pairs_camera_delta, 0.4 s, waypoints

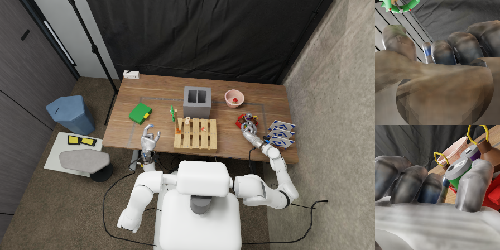R 456 -5 1463, 23 -87 45, 97 20 -10, 46, tips -51 -142 220, -55 -209 221, -19 -163 136, 2 -167 131, 22 -172 125. L -193 30 1211, 71 -71 3, -70 -69 19, 41, tips -44 137 216, -46 200 218, -11 152 137, 10 155 132, 31 158 127. Camera 1379, 1 -48 -88

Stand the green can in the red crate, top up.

R: position x=+1 y=+5 z=+12 rotation rx=+0.0 ry=-0.1 rz=+0.1 grip=-46 index index_x=+0 index_y=+0 index_z=+0 | L: position x=+0 y=+0 z=+0 rotation rx=+0.0 ry=+0.1 rz=+0.0 grip=+2 thumb thumb_x=+0 thumb_y=+0 thumb_z=+0 index index_x=+0 index_y=+0 index_z=+0
